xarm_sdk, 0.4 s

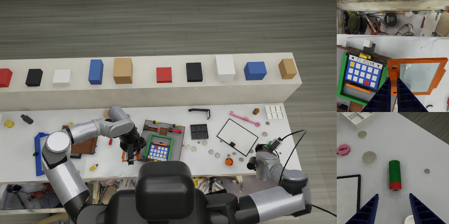R 337 -615 56, 50 -50 -71, -71 -71 0, 49. L 311 113 182, -31 -13 -94, -6 99 -12, 11. Camera -1 -26 1341, 42 -2 -91, -4 -100 1
right.set_servo_cartesian([336.8, -614.5, 55.6, -179.8, -44.8, -45.1])
right.set_gripper_position(406)
left.set_servo_cartesian([311.0, 113.1, 182.3, -172.9, -18.2, -178.6])
left.set_gripper_position(89)

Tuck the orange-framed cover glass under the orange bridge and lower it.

right.set_servo_cartesian([336.8, -614.5, 55.6, -179.8, -44.8, -45.2])
right.set_gripper_position(404)
left.set_servo_cartesian([312.0, 101.3, 181.9, -166.9, -15.7, -197.0])
left.set_gripper_position(0)
